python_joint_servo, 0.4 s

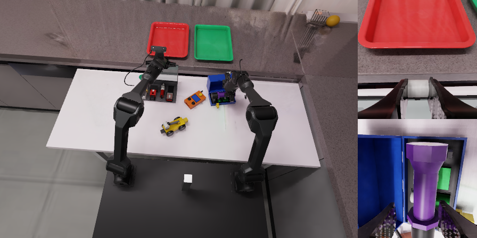R joints 7 121 -94 -1 49 87, 485 -221 91, 32 5 -95, -93 -20 -32, 46. L joints -18 123 -105 24 26 -33, 584 149 195, 79 -3 -61, -4 -100 1, 22. Camera -179 37 995, 46 0 -89, 5 -100 2
right.servo_j([0.129, 2.113, -1.637, -0.014, 0.861, 1.521])
right.gripper.move(0.046)
left.servo_j([-0.312, 2.138, -1.837, 0.418, 0.460, -0.568])
left.gripper.move(0.022)

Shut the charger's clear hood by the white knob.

right.servo_j([0.144, 2.065, -1.760, -0.069, 0.988, 1.380])
left.servo_j([-0.336, 2.000, -1.654, 0.394, 0.506, -0.564])
left.gripper.move(0.018)
